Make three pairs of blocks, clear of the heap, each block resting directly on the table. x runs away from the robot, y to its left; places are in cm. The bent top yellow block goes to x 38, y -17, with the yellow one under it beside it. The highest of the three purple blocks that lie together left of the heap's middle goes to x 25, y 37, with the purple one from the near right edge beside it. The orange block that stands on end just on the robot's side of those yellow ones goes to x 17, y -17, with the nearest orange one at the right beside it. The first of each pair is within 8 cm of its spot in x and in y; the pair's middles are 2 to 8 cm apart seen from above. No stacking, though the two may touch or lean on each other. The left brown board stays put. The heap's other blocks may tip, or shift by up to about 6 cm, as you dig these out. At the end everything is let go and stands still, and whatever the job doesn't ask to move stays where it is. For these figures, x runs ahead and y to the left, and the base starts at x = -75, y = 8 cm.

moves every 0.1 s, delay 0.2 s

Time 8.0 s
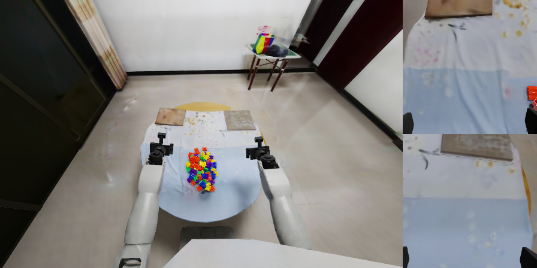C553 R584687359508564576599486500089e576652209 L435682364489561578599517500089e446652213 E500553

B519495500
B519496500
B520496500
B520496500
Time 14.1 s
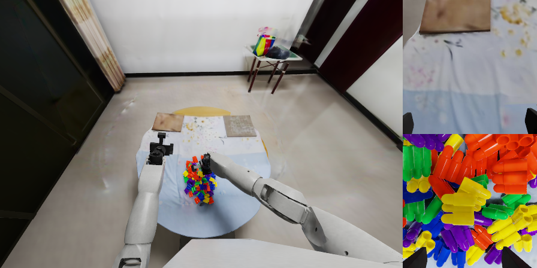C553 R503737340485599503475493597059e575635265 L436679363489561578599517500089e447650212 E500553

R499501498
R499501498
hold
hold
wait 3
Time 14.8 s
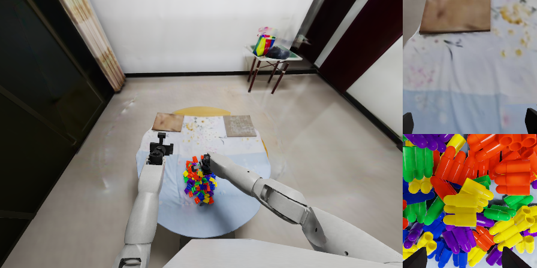C553 R503737340485599503475494597059e574635265 L436679363489561578599517500089e447650212 E500553

R500510498
R500518497
R499516495
R498514494
R500513497
R499510498
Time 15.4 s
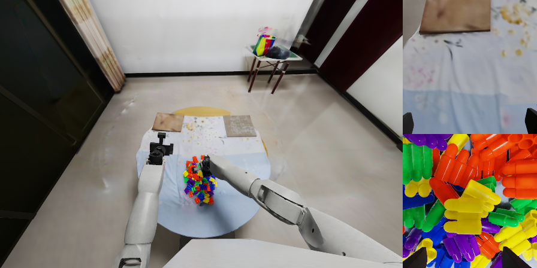C553 R503743339485599503475493597059e571636264 L436679363489561578599517500089e447650212 E500553

R499509498
R499507498
R499507498
R499507499
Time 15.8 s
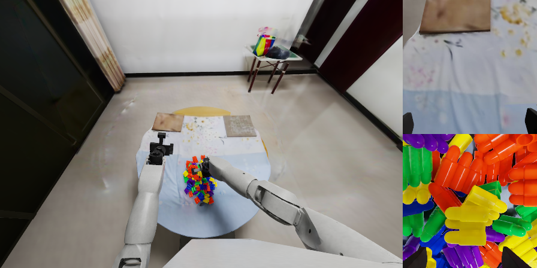C553 R503747338485599503475493597059e568636264 L436679363489561578599517500089e447650212 E500553

R498507500
R498506500
R498503500
hold
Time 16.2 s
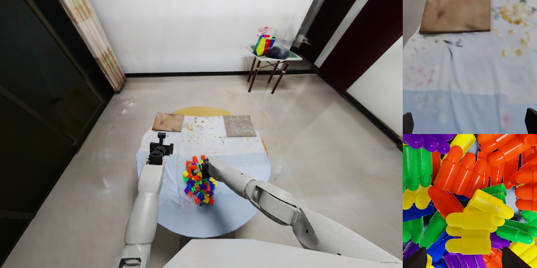C553 R503750338485599503475493597059e566636264 L436679363489561578599517500089e447650212 E500553

hold
R501500502
hold
hold
hold
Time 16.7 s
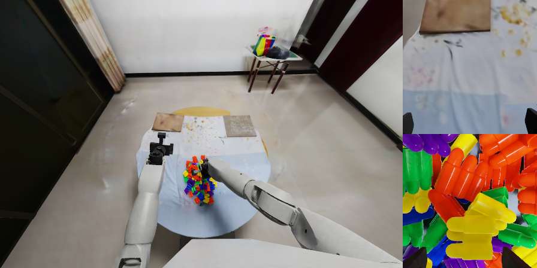C553 R503750337485599503475494597059e565636264 L436679363489561578599517500089e447650212 E500553

hold
R499503502
R499506503
R499505502
R498503502
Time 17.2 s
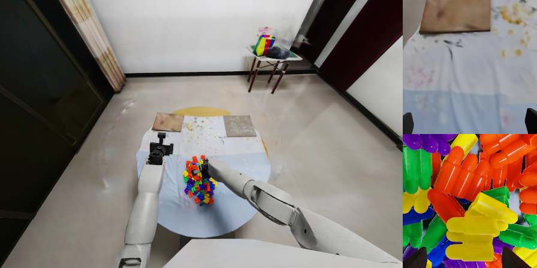C553 R503752338485599503475494597059e564636264 L436679363489561578599517500089e447650212 E500553

R500502502
R499501502
R500500502500499499495
R501500502500499499495
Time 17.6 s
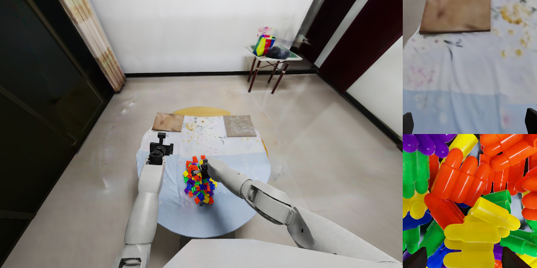C553 R502753338485599503474494596059e561636264 L436679363489561578599517500089e447650212 E500553

R500499502500500500490
R500499502500500500490
R501500500500500500490
R501500500500500500490
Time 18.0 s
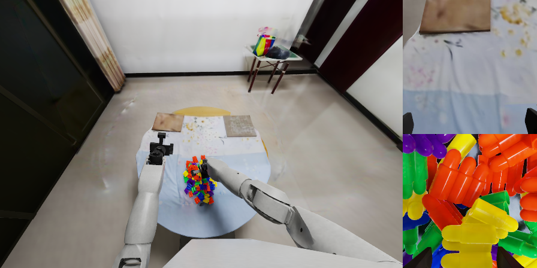C553 R502753338485599503474494596046e561636265 L436679363489561578599517500089e447650212 E500553

R501500500500500500491
hold
hold
hold
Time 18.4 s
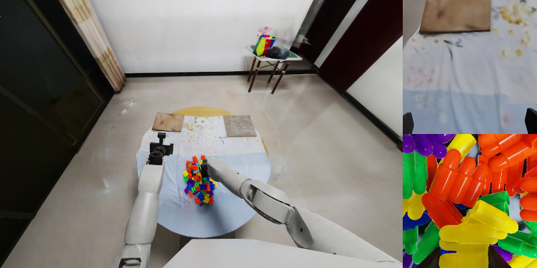C553 R502753338485599503474494596037e561636265 L436679363489561578599517500089e447650212 E500553

hold
R501500500500500500495
R501500500500500500505
R501498500
R500495500
R500487500
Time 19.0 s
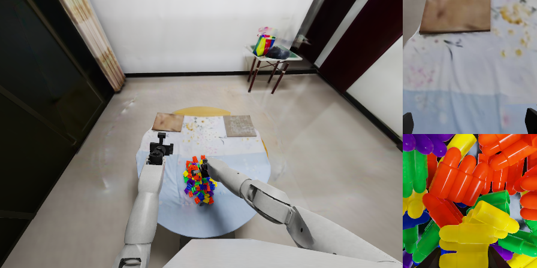C553 R502752338485599502474494596037e562636265 L436679363489561578599517500089e447650212 E500553

R501481500
R502477500
R503477499
R503487498
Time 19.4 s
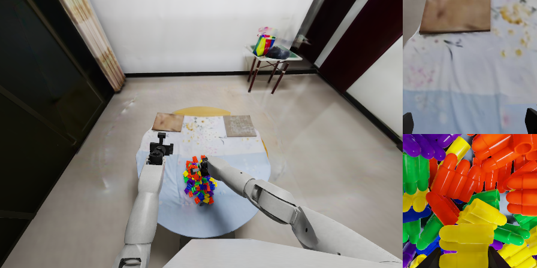C553 R501745339485599503474493596037e567636265 L436679363489561578599517500089e447650212 E500553

R502497499
R500502498
R499502498
R499502498
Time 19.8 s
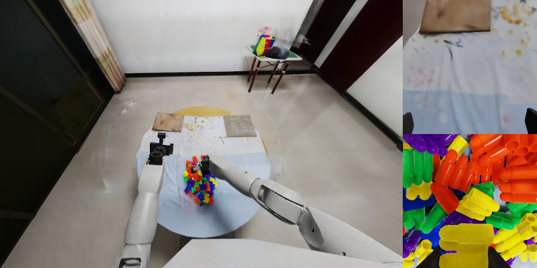C553 R502741339485599503474493596037e572636265 L436679363489561578599517500089e447650212 E500553

R499501498
R498501498
hold
hold
hold
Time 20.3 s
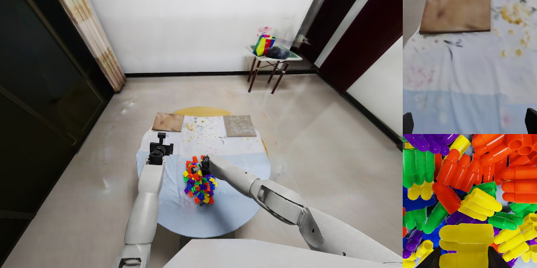C553 R502741338485599503474493596037e572636264 L436679363489561578599517500089e447650212 E500553

hold
hold
R513503507501500499500
R525505514502500498500
R533506519502500497500
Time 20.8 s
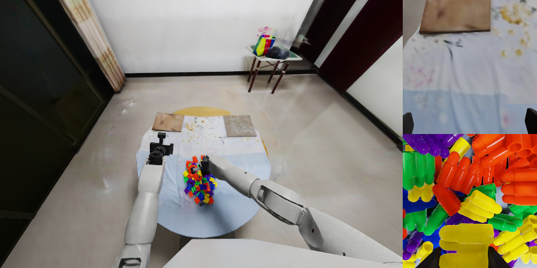C553 R502741339485599503474493596037e572636265 L436679363489561578599517500089e447650212 E500553

R538506521502501497500
R536504523503501497500
R533503523503500498500
R532504521503500498500
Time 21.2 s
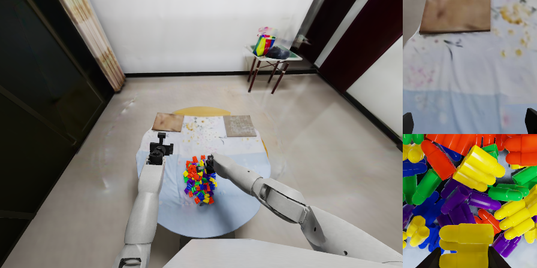C553 R515745344489599505474492596037e574635266 L436679363489561578599517500089e447650212 E500553

R532504522503500497500
R534504522503500497500
R533503522503500498500
R532503521502500498500
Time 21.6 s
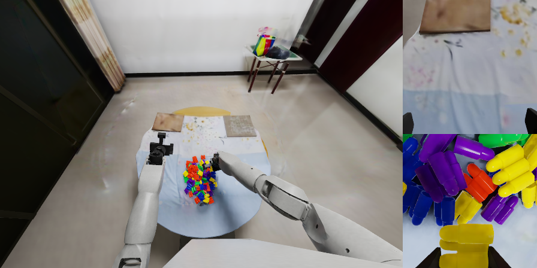C553 R527748351492599509473490596037e576633269 L436679363489561578599517500089e447650212 E500553

R533504521502501498500
R532503522503501497500
R529502522503500498500
R526503521502499498500
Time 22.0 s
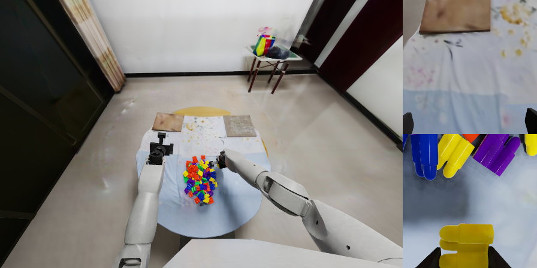C553 R542750358496599512474488596037e574631272 L436679363489561578599517500089e447650212 E500553

R525502521502500498500
R514499515
R509503512503500500500
R508508511503499500500
